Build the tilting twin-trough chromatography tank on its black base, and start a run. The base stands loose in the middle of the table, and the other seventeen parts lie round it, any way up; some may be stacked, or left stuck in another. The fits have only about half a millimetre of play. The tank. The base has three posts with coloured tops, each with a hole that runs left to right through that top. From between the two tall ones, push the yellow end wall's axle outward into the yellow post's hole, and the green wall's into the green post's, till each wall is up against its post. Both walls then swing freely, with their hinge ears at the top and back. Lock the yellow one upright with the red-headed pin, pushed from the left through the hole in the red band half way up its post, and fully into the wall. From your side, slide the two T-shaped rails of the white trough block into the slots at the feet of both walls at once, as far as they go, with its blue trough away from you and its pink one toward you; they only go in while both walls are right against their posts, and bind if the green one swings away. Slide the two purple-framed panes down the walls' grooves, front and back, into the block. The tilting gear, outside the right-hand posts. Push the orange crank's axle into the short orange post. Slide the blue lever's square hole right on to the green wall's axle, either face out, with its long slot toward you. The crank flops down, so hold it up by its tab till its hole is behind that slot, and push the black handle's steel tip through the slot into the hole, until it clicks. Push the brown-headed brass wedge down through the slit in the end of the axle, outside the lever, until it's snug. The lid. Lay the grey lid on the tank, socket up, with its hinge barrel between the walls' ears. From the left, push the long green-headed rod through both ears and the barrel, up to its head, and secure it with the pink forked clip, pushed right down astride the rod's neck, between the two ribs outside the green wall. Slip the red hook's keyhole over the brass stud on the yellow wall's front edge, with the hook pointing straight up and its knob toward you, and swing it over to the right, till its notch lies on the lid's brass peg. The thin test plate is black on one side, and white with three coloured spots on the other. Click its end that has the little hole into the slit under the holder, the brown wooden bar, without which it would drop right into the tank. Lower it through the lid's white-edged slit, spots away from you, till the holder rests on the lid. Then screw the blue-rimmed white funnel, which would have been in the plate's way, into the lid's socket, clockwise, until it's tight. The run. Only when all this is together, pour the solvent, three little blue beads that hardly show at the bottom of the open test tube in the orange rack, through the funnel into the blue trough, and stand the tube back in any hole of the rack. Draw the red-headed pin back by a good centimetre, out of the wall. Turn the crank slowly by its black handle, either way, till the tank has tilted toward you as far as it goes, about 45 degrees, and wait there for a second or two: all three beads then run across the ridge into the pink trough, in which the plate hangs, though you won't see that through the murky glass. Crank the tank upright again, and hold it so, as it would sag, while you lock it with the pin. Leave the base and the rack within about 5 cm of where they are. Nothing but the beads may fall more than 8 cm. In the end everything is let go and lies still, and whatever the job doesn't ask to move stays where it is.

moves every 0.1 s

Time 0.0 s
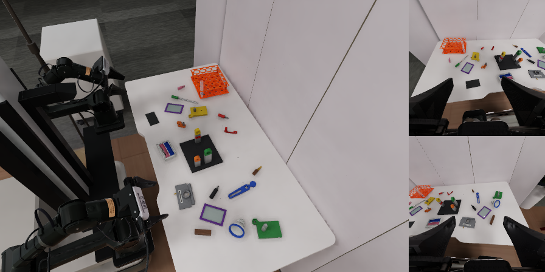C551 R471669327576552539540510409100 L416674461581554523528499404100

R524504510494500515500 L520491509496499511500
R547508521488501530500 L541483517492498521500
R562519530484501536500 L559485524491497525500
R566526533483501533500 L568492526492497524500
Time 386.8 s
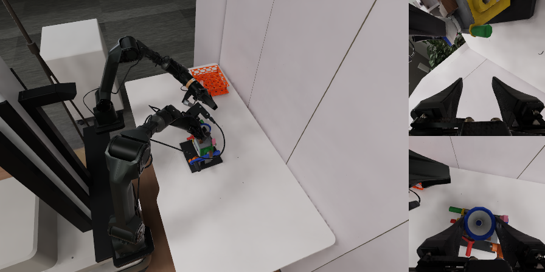C551 R505696418556576533554497416060 L514694447567531432523578558060

hold
hold
R499500500500500500514
R499500500500500500514
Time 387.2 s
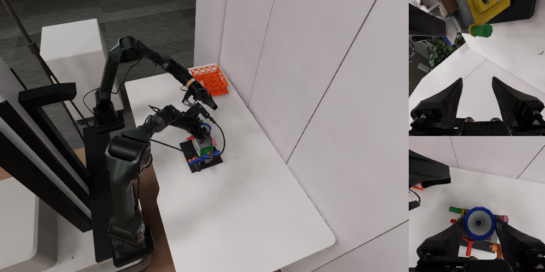C551 R505696418556576533554497416066 L514694447567531432523578558060

R499500500500500500512
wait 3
R495494496
R490488493
R483477488
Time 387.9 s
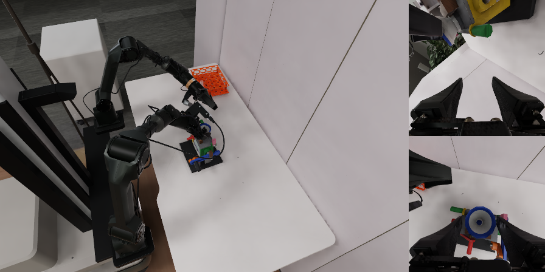C551 R503694418556575535555497416072 L514694447567531432523578558060

R477470483
R482479485
R489490489
R495499493
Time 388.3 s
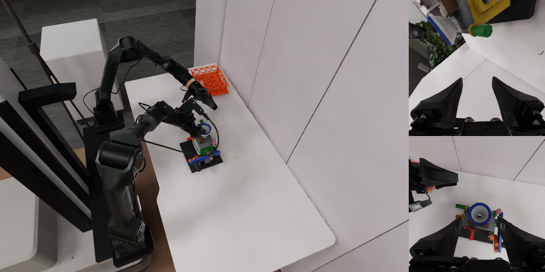C551 R499687415557575535554498416072 L514694447567531432523578558060

R496501494
R497501495
R497500496
R497500497
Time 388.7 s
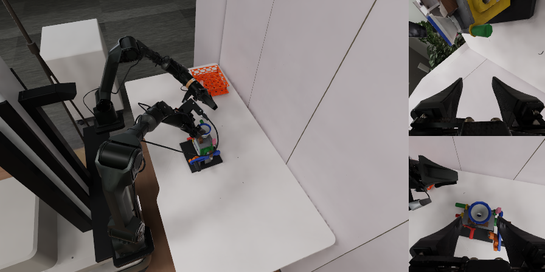C551 R499687415556575534555497416072 L514694447567531432523578558060

R498500498
hold
hold
hold
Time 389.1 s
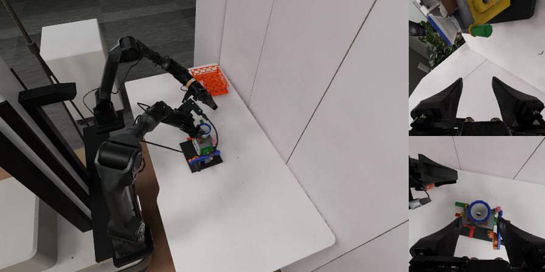C551 R498687414556575534555497416072 L514694447567531432523578558060

L506482505497493501479
L513464510495487502479
L519468518488477511489
L522480524482470519500
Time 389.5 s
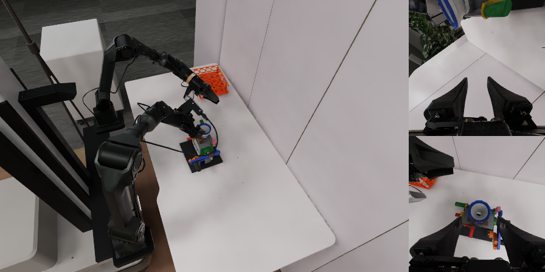C551 R498687414556575534555497416072 L518686451574531441509583555040

L521496528476466523500
L519504531474465524500
L516505532472464522500
L514505532471463520500
